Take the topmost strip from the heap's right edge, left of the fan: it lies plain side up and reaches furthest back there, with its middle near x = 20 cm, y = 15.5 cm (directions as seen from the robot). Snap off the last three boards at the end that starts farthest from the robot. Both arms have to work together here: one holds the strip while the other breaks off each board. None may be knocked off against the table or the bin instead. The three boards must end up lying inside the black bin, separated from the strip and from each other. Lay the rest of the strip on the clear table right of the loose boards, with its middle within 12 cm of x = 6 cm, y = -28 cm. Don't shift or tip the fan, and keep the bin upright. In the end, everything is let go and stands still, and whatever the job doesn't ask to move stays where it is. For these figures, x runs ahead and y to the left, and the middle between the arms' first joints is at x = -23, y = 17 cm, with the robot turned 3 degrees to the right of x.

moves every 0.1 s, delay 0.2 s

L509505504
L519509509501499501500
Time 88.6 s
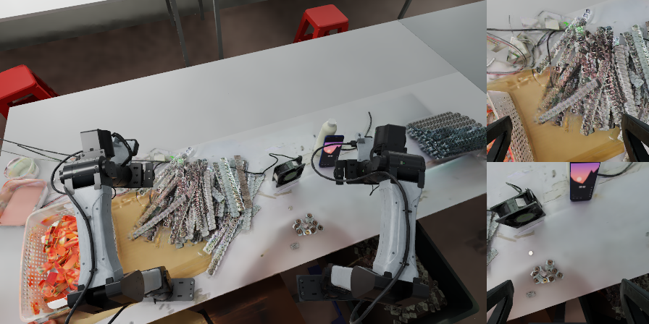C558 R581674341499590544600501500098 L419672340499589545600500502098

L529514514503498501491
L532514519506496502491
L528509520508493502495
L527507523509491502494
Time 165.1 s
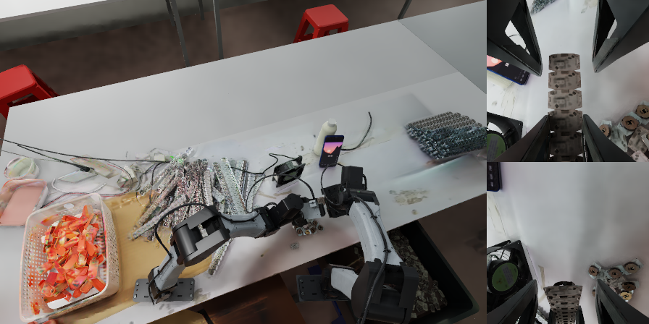C558 R574722341492592539525540412054 L562725339576546546526544414030

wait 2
R501498500
R502496500
R502496500500500499460
R502497500500500499460
R502497500500500500465
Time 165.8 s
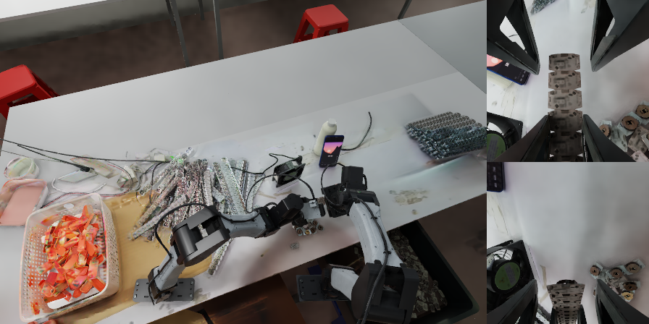C558 R574721341492591540525541412045 L562725339576546546526544414030

R501497501500500500472
R501497500500500500472
R501497500500500500472
R501497500
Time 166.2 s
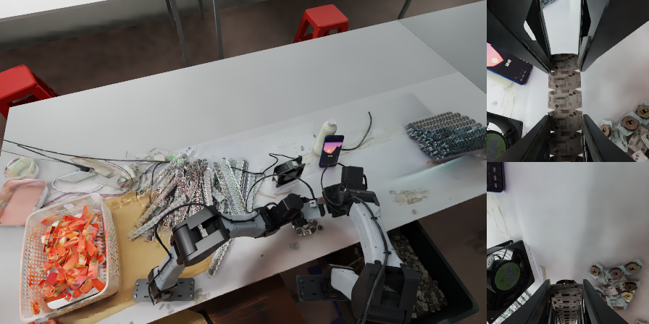C558 R574721341493591540525541412029 L562725339576546546526544414030

R501497501
R500497501
R500498501
hold
L499502500
L499502500
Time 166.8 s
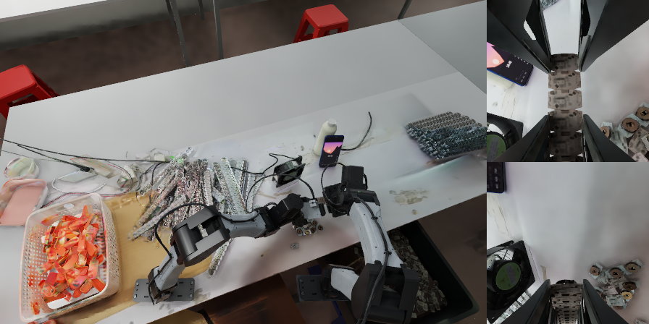C558 R574721341493591540525540412029 L562724339576545546526544414030

L499502500
L499502499
L499502499
L499502499
L499502500
L499502500
L499502500
L499502500
L499502500
L499502500
L499502500
L499502500
L499502500
L499502499
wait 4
L499502500500500501531
L499502500500500501531
L500501500500500500526
L502495501
R500502498 L503493502502500496500
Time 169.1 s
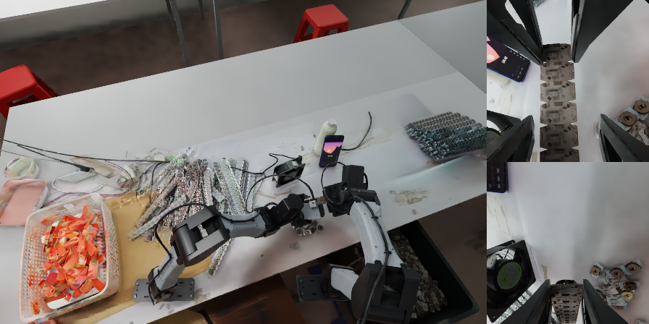C558 R574720341493591540526541412029 L561726339574549545524543413059

R500502498 L503492502502500496500
R499502498 L495488497501500496500
R499502498 L487485492501500497500
R506503498498503501490 L476477487
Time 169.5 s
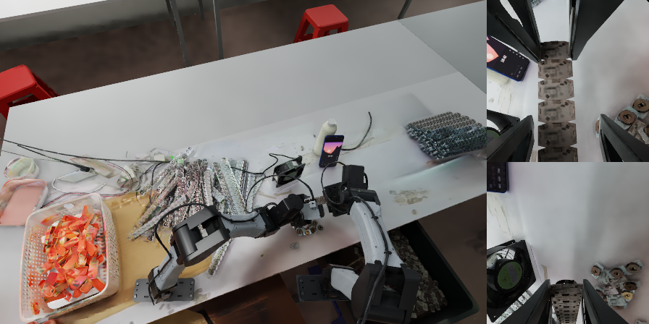C558 R574720341493591540526541412029 L561726339575549545525543413059

R512504498496505503490 L472465486502500496500
R515504498495506503490 L474462488502500495500
R521505498493509505490 L474462489501500496500
R525505497492510506490 L474467490
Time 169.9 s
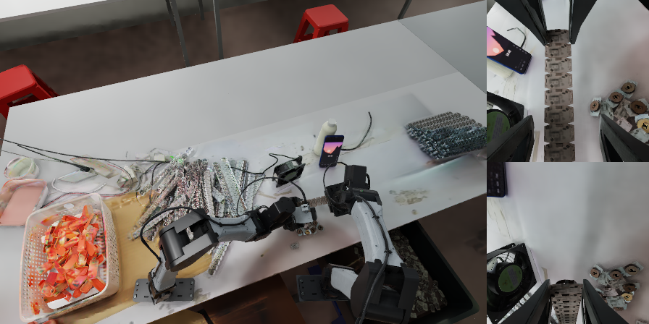C558 R577721341493592539522540411029 L553722335575548546525543413059

R525505496492510507490 L475475490
R529507494490511508490 L477480491
R532507493488513510490 L478485493498501503500
R525506494490510508490 L483494496498501503500
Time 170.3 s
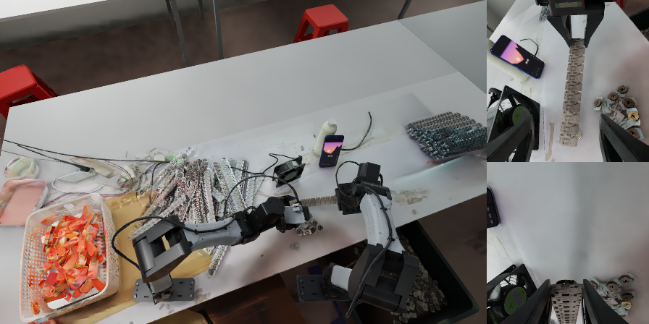C558 R586722342493594535508535407029 L545710331577543547527544414059

R525507493489510509490 L489500497498501503500
R526507491488511510490 L494505498498501503500
R521506492490509509490 L496507498498501503500
R524507491490510511490 L497505498
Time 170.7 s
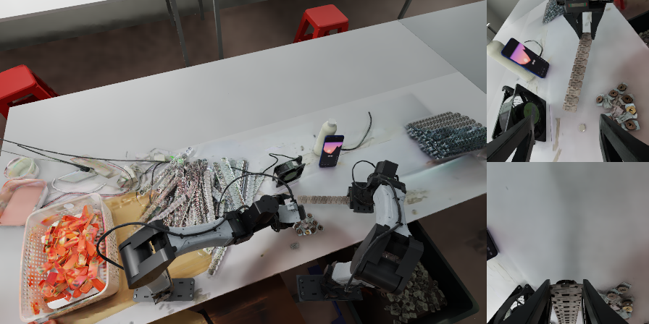C558 R597724342491596528492527404029 L541705330577544547527544415059

R525508490490510513490 L497504499
R523507492491509513490 L498502499
R527509491490510514490
R525508489490511516490
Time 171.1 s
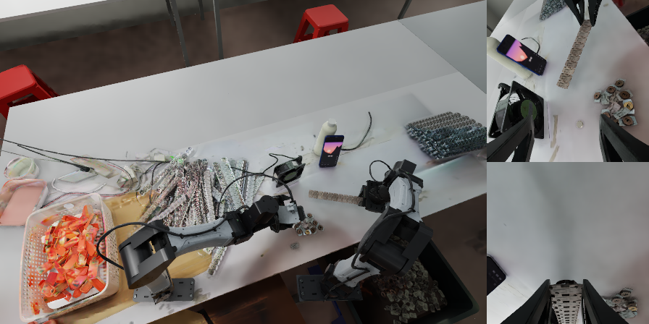C558 R609726342486596523477519405029 L541707330576546546525544414059

R519506491491509515490 L500498500
R517510489490510515490 L500497500
R512512489489510516490 L500498501
R509515491490509515490
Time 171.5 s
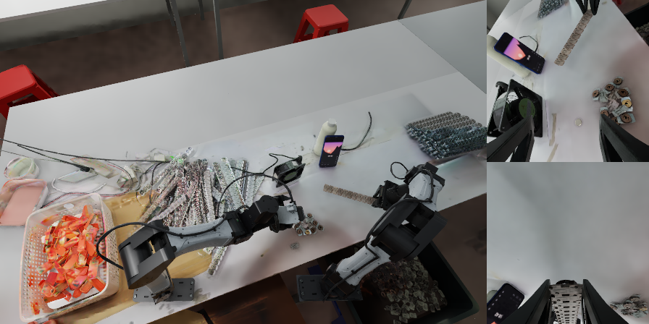C558 R621729342480596520463511408029 L540707330576547545525543413059

R504518489492507513490
R498520488493505510490
R496520491495503508490
R495515494496502507490
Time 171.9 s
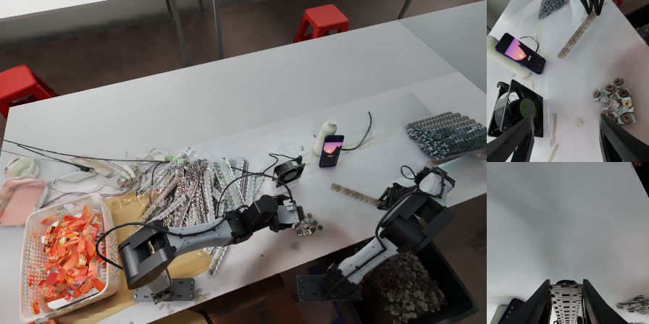C558 R628733341473595516456503410029 L540707330576546545525544413059

R494517495497501506490
R494517494497501505490
R493519494497501505490
R492518492496501505490
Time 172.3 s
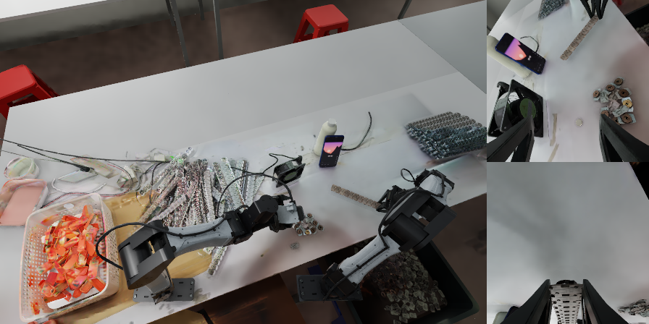C558 R628737341471594516455501411029 L540707330576546545525544413059

R491517492496501506490
R491516492496501506490
R491517491496501506490
R490518491496501506490
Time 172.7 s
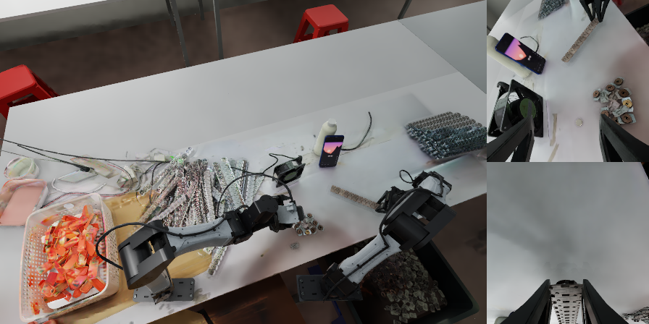C558 R629740341472595516455502411030 L540707330576546545525544413059

R489517491496501506490
R490513491496501506526
R490510492496501505525
R490508492496501506522
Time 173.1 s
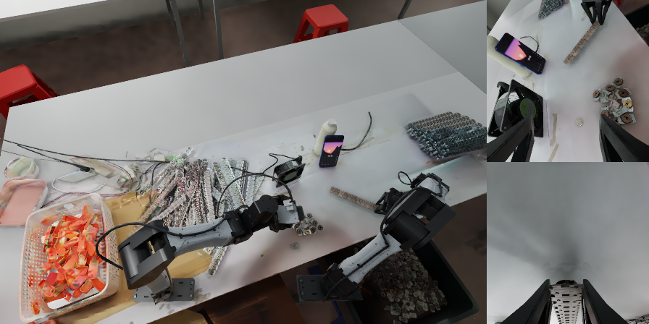C558 R629743341471594516455501411031 L540707330576546545525544413059

R490508491496501506500
R489508491496501506500
R490507491496501505500
R492505493497500504500
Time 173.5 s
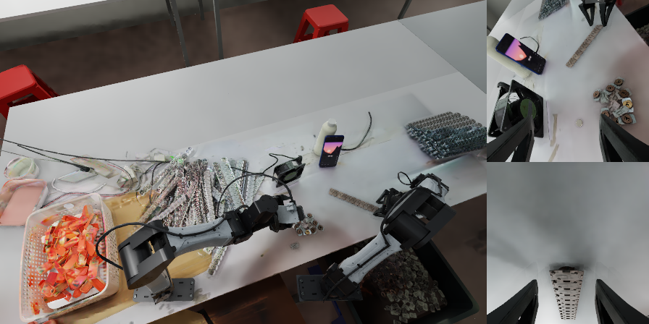C558 R629744341471594516455501411053 L540707330576546545525544414059

R495501495498500503500
R497500497
R498499498
hold
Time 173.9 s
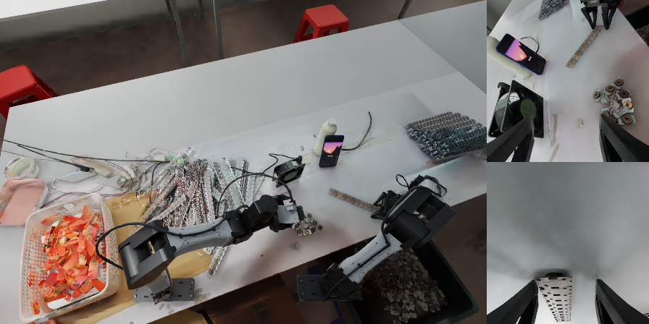C558 R627745339468594514454497411053 L540707330576546545525544414059

hold
R500489501502500497500
R501478501504500494500
R501459502508500490500
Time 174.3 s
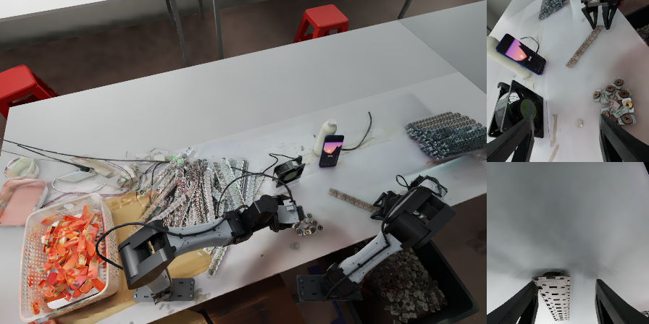C558 R626745339467593513454496411053 L540707330576546545525544414059

R504441504512500485500
R506439505513500484500
R505448504511500486500
R502471502507500492500
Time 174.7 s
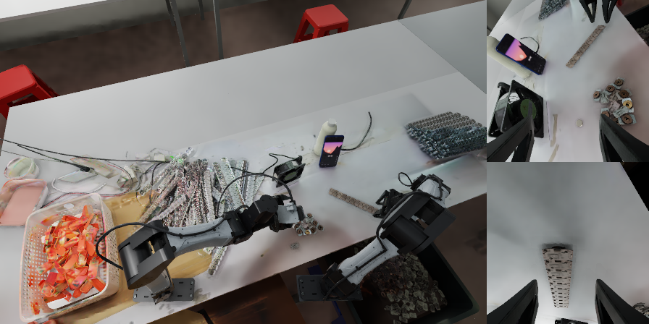C558 R626736338474595519454505411053 L540707330576546545525544414059

R501487501503500496500
R501493501502500497500
R502493502502500497500
R502493503502500497500
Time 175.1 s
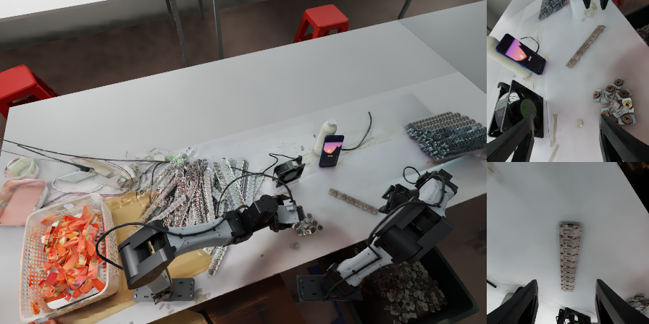C558 R626727339480595525455514412053 L540707330576546545525544414059

R503493503502500497500
R503493503502500497500
R503493502502500497500
R502494502502500497500
R502496502
R502500502
R502502501
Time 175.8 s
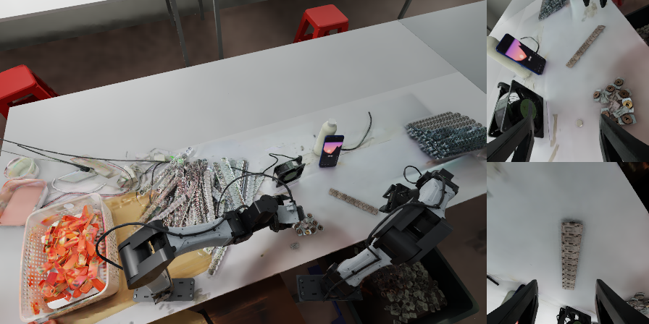C558 R626725339482595526455516412053 L540707330576546545525544414059

R501502500
R501502500
R500502500
hold
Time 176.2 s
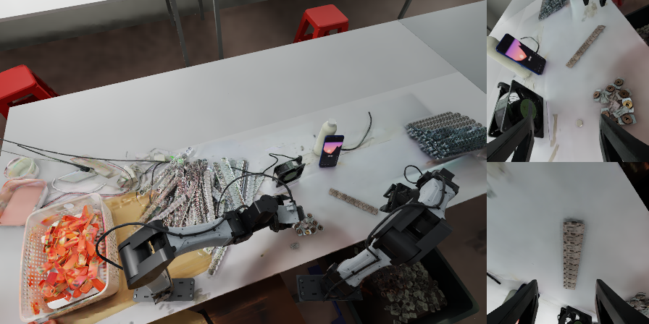C558 R627725339482595527455517412053 L540707330576546545525544414059

hold
hold
hold
hold
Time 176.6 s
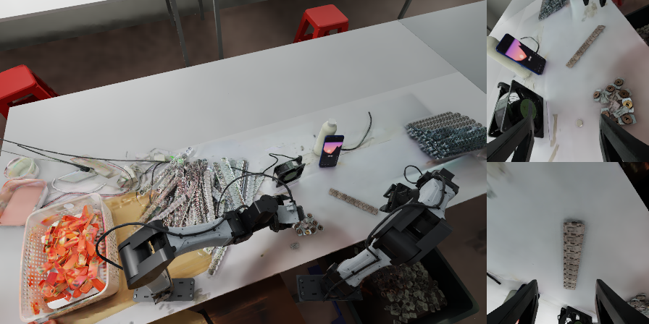C558 R627725339483595527455517412053 L540707330576546545525544414059

hold
hold
hold
hold
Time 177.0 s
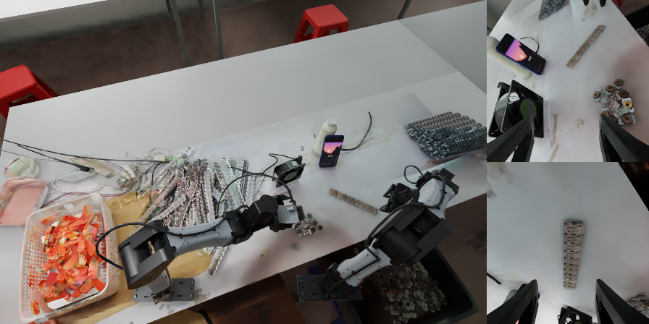C558 R627725339483595527455517412053 L540707330576546545525544414059

hold
hold
hold
hold
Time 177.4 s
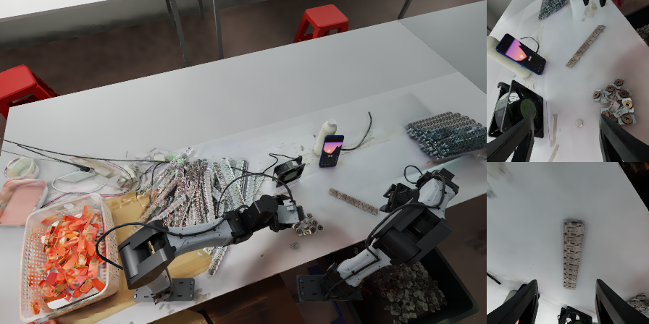C558 R627725339483595527455517412053 L540707330576546545525544414059

done
